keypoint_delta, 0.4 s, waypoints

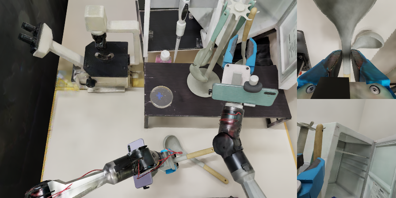R 297 555 458, 23 -34 91, 92 -22 -31, 29. L 129 935 183, 35 92 16, -25 -7 97, 17. Camera 1046, 3 90 43, 100 -3 0

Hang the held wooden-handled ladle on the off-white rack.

R514544441443553509475582533 L522445530513472543518472583
